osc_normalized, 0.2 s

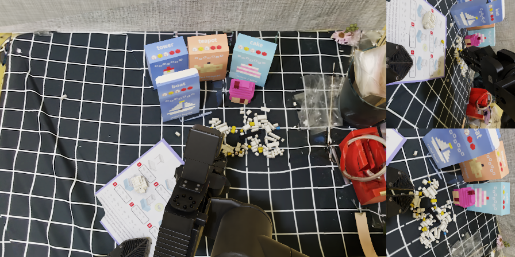R 403 -1 54, 65 -24 -72, -33 -94 1, 9. L 254 135 16, 63 -70 -33, -75 -67 0, 0. Camera 153 47 836, 37 -1 -93, -3 -100 0

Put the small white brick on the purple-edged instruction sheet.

[-0.149, 0.043, -0.036, -0.004, 0.002, 0.017, 0.99, 0.000, 0.000, 0.000, 0.000, 0.000, 0.000, 1.00]
